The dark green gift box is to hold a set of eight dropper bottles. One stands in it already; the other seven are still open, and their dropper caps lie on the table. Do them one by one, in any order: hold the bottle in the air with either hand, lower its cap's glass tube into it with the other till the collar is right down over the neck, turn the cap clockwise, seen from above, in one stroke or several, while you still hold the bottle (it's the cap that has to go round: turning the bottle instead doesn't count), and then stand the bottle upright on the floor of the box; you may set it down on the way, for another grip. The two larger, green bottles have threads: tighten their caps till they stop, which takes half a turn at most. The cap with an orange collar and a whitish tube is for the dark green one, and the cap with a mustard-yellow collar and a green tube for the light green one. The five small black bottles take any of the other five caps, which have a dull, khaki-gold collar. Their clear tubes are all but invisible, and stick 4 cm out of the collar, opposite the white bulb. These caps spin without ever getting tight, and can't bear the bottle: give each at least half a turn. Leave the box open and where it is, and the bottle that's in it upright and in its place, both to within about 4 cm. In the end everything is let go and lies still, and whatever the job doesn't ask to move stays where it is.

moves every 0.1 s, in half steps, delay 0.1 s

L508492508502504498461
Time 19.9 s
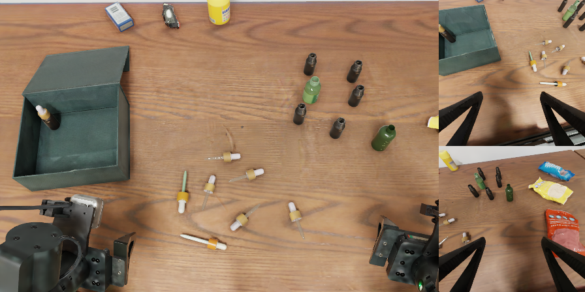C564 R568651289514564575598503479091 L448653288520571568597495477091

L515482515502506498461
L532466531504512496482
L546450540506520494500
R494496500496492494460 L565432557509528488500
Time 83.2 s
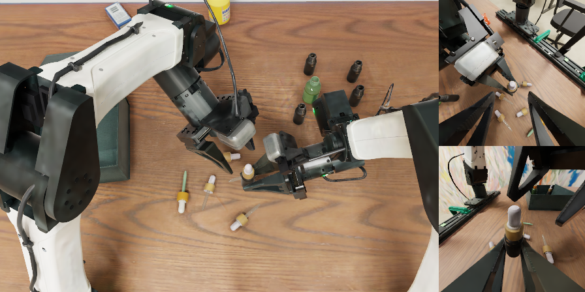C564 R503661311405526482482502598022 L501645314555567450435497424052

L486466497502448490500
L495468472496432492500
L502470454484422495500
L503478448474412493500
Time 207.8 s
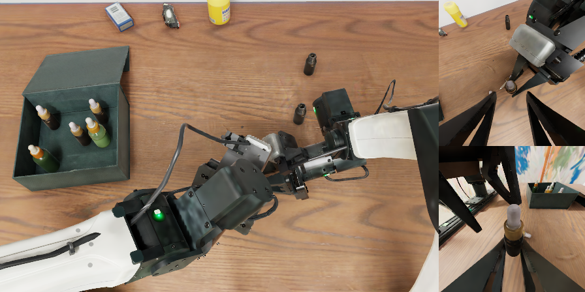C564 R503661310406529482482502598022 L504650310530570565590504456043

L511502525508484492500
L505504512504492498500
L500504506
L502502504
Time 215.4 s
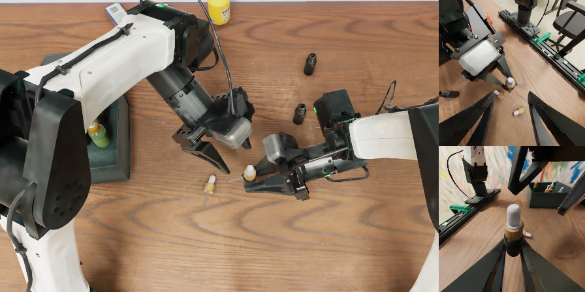C564 R503661310406529482482502598022 L501644314560570460442503419052

L500470458488420493500
L500478452476410493500
L496488450468402494500
L496496450466396494500
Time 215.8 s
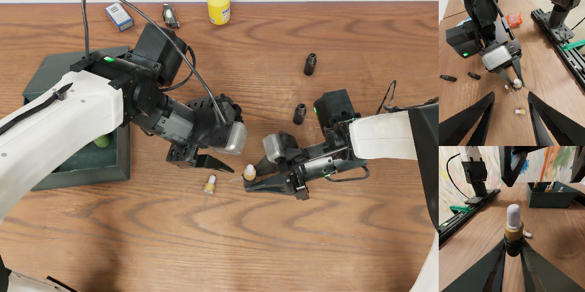C564 R503661310406529482483503598022 L501640312575566495481515403052

L494504456466390494500
L492512464466386494500
L487520477468382496500
L490518494474380495500
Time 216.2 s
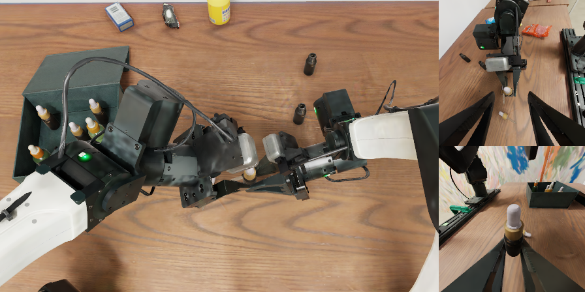C564 R503661310406529482483503598022 L504637304572564527529507405052

L490512510482380497500
L493518526490380496500
L496522538496378494500
L491532559502390496494
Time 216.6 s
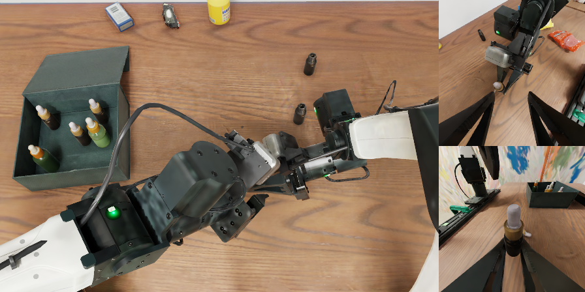C564 R503661310406529482483503598022 L508642302549569553572502430052

L485534573506404494494
L481536561508434492488
L490532541508462490491
L493516520506482492500
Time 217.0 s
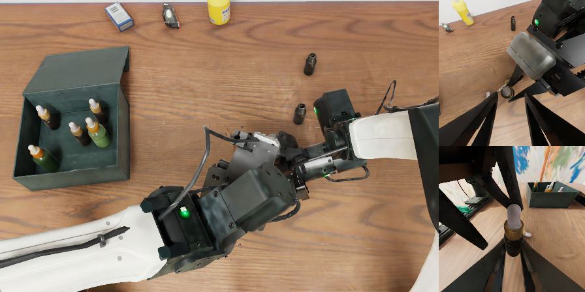C564 R503661310406529483483503598022 L508648311528567569592501461039

L484518509502490500500
L482518503500494504500
L484516501
L486516501
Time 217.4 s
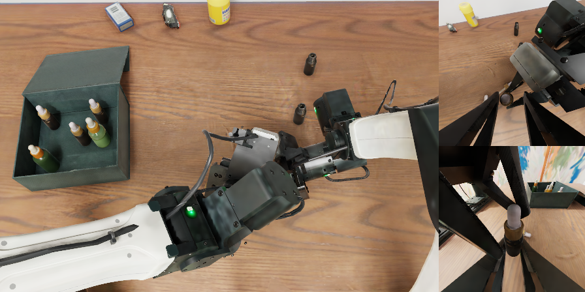C564 R503661310406529483483503598022 L508648312527566570593500464039

L486516499
L488516499
L492512498
L496504500
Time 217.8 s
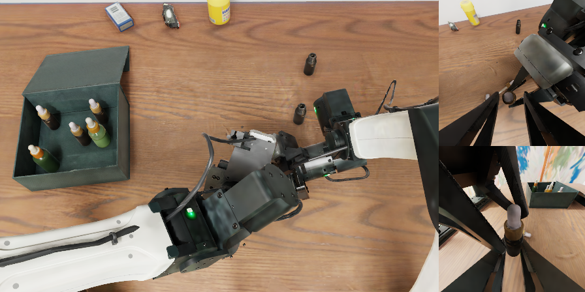C564 R503661310406529483483503598022 L507650312525567570594501465039

hold
hold
hold
L500500500500500498470
L500500500500500500470
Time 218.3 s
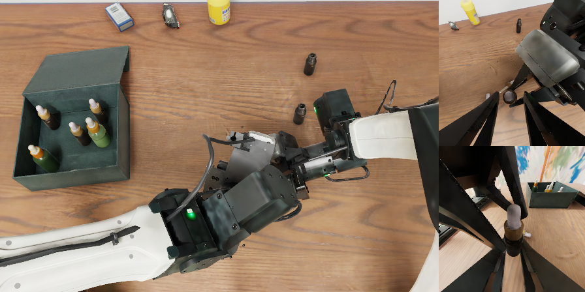C564 R503661310406529483483503598022 L507650312525567570594501465022

L500500500500500500487
L502500498500502500491
L502500498500502498491
L502500498500502498491
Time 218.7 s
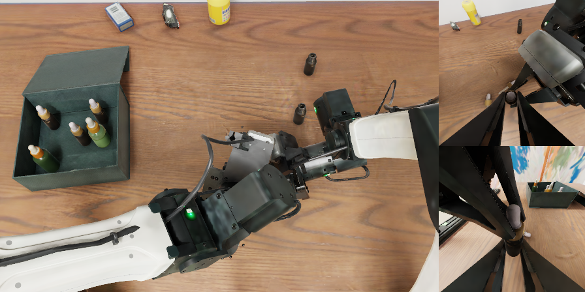C564 R503661311406530483483503598022 L506650312525566571594502466019

L498506496500512498490
L494512492500522498490
L496510490500542500490
R500496498 L496508490498558504490
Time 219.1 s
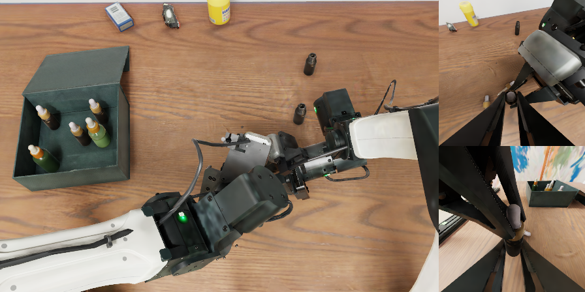C564 R504662311406531483483502598022 L506650312533564570591498459019

R500496498 L497508488498572508490
R500496498 L499510486501578512490
L504508490503582512490
L506506494505582512490
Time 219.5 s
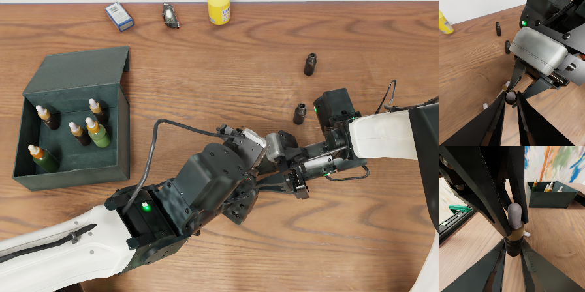C564 R503661311406530483483502598022 L506650312554565553572496431019

L506504492506582508490
L504504492506582506490
L504504492506582506490
L502504492508582504490
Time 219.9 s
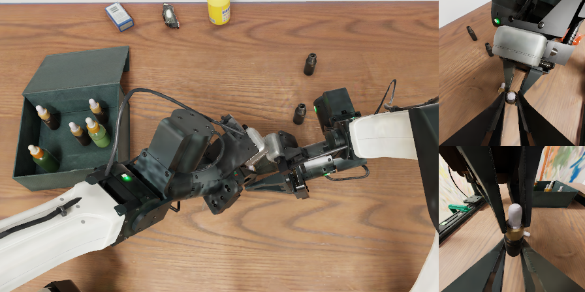C564 R504661311406530483483502598022 L507650312570565529541496409019

L502502494510582502490
L502502494510582500490
L500502496510582498490
L500502496512582495490
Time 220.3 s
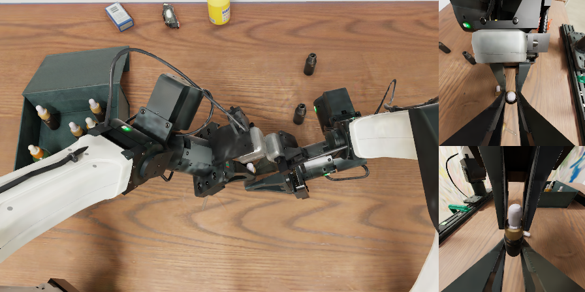C564 R503661311406530483483502598022 L507650311575567498503494400019

L500504498514582493490
L500506500516582491490
L500508500516580491490
L500508498518580491490
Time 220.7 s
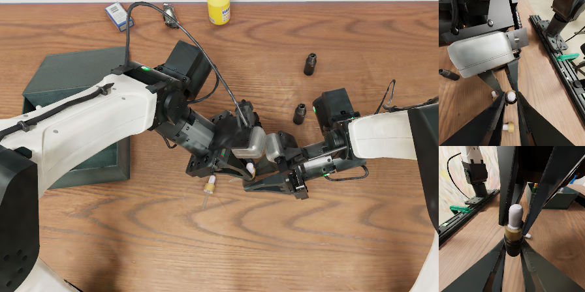C564 R503661310406529482482503598022 L506649310568566468465492407019

L502508498518570491490
R502504500 L504506498516560489490
R502506500 L500504502514538491524
R502506500 L498502506514522493524
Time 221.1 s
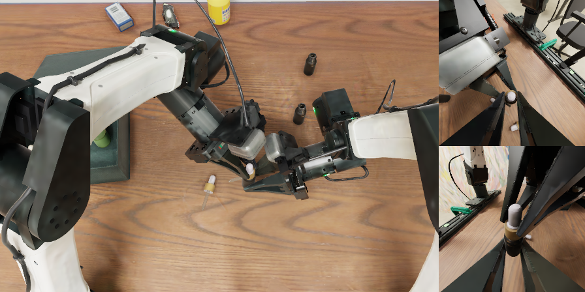C564 R503660310406528482482502598022 L506650310559565452440495420026

R502506500 L496496510510512496515
R502508502 L497488514506506496500
R502508502 L495474518504504494505
R502508500 L493464520504502494505
